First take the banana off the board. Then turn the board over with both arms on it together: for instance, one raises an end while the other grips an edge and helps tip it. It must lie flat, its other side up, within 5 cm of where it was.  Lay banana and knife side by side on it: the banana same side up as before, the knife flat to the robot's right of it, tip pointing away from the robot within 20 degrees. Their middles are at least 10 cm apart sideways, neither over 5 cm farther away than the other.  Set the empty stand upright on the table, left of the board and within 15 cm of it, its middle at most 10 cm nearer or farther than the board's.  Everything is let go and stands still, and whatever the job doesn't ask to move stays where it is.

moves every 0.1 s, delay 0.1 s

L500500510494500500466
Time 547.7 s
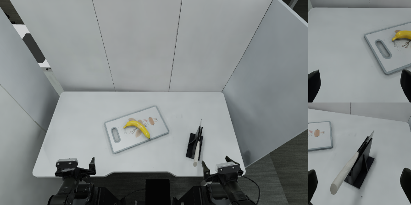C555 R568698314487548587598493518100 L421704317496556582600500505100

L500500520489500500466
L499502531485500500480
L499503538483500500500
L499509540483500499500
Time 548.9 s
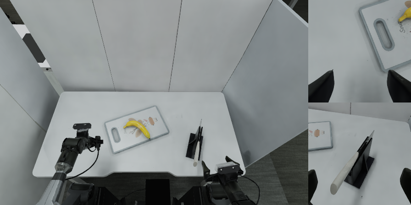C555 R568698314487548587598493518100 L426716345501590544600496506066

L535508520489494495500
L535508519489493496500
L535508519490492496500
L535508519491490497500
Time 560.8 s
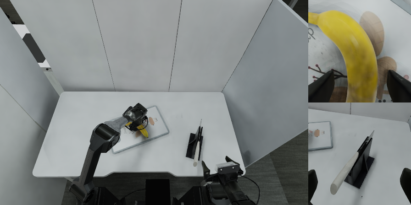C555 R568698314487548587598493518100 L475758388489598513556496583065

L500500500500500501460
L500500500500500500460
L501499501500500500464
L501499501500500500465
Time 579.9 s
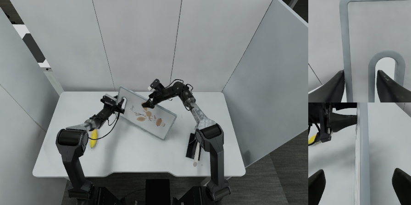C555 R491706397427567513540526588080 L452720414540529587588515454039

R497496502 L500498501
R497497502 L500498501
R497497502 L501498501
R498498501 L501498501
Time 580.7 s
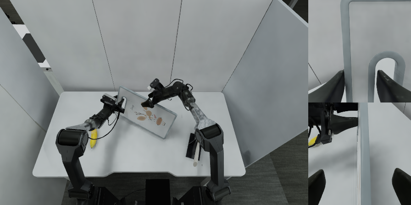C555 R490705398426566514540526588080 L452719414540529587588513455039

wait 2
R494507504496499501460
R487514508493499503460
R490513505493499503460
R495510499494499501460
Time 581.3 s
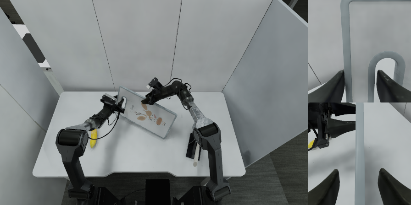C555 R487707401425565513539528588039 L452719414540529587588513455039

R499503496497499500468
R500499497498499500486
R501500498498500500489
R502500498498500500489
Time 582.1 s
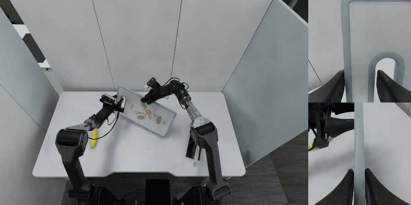C555 R485707401426566511538527589011 L451718415539527588589511457039

R479499503516494489490 L481505504503492496490
R478505501516494488490 L480513502502492496490
R479511500516494488490 L481518501501492496490
R478513500516494489490 L481520502501492496490
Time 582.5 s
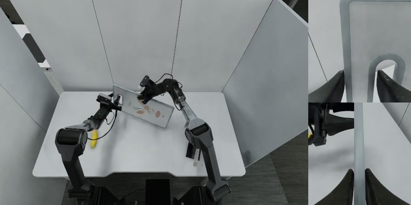C555 R480704403432570519533507594011 L446716416534519592593509464039

R480514500517493489490 L482519502501491496490
R481514499517493490490 L483519501502491496490
R484517498516493491490 L486521500501491497490
R487519498513494492490 L489521500501493497490
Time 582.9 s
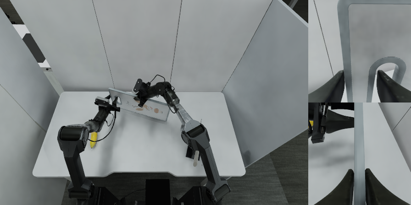C555 R475708404437573527526487596011 L441720417528514595596505471039

R490516497511495493490 L491519500501494498490
R492513496509496494490 L493515500500495498490
R494511496508496495490 L494513499500496498490
R495511496508496495490 L495513499500496499490
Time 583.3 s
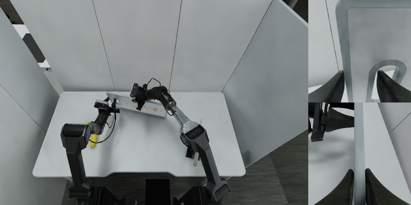C555 R472712404439572532521475595011 L438725417523512597597503477039

R496512496508496495490 L496514499501496498490
R496513496507496495490 L496515499500496498490
R496511496505496496490 L496513498499497499490
R497509495503497496490 L496511498
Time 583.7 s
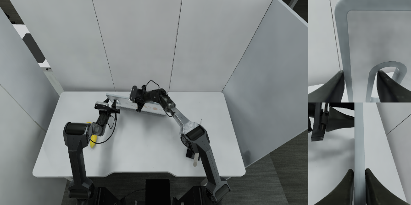C555 R472714404440571536518468593011 L438727418520509598598502480039

R497508495502498497490 L498509498
R498508495502498497490 L499509498
R498507495501498497490 L498509498
R498507495501498497490 L498509498
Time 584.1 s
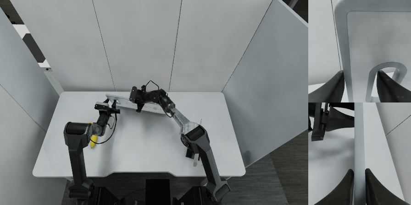C555 R471714404440571537518467593011 L438727418519509598598501481039

R498506496501498497490 L498508498
R498505496 L500507498
R499504497 L500505499
R500503497 L500503499
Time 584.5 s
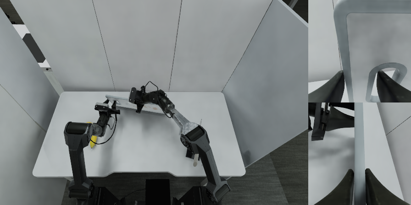C555 R471715404441571537516465592011 L437728417518510598598500481039

R500502498 L500502500
R500502498
R500502498
R500502498
R500502498
R500502498
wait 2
L500501500500500501515
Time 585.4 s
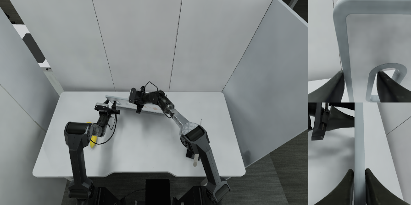C555 R471715404441571538516465592011 L437729417518510598598500482039

L500501500500500501515
L500501500500500501512
R500497502 L503500499
R500498502 L504500499
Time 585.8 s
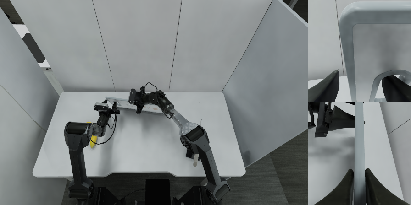C555 R471716403441572537514464592011 L436729417517510598599499483053

R501497502 L503500499
R500497502 L499500490497501502500
R500498502 L495500481494500503500
R500498502 L485501476490498503500
R501498502 L476502477487497503500
R502499503 L465503481485494502500
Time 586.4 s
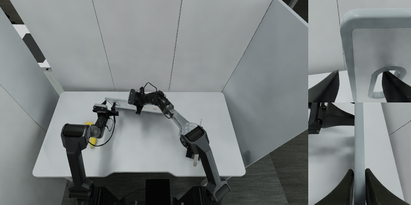C555 R470716402441572536512464593011 L435728412516517597599500483053

R504499505 L456504484484492501500
R507499508499503501490 L448505486483489500500
R509500508499503501490 L441506486483486500500
R511506502505503499490 L435512486481483499500
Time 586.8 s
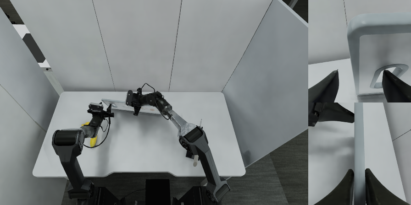C555 R466715399439571534511465593011 L429727408516531594598503483054

R514510496510504497490 L430517486479480499500
R517516488515504496490 L431525486476477498500
R520520483517502494490 L431531485473474497500
R523516489511501494490 L434528487478474496500
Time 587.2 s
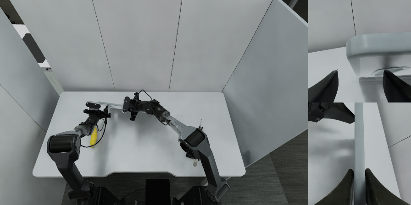C555 R462717395438564545513452587011 L425729405512546588599505484055

R526518485510499492490 L434529484477472494500
R500500500500500500490 L500500500500500500500
R500500500500500500490 L500500500500500500500
R507491506 L491494505501497499500
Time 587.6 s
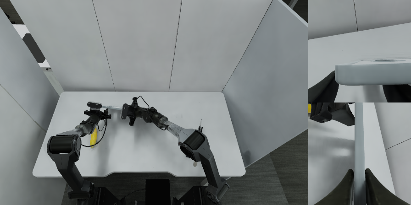C555 R460721393438561550513445583011 L425732403510554584599506485054

R506495503 L492497503499497499500
R505495502 L494498503499497499500
R503496501 L494499501
R503496501 L493499501
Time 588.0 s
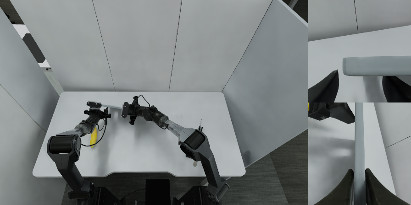C555 R461720394438561549514447583011 L425731404510553584599505485054

R503496501 L493499501
R503496501 L494501489
R503497500 L495504477
R503497501 L488505471498496500500
R501497501 L487512469495496501500
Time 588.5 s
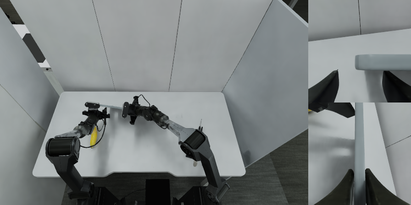C555 R462720394439562549513447584011 L423729401507551586599503489054

L476519473489494502500
R500498500 L468522477485492502500
R500498500 L462523479482491502500
L462522481481490502500
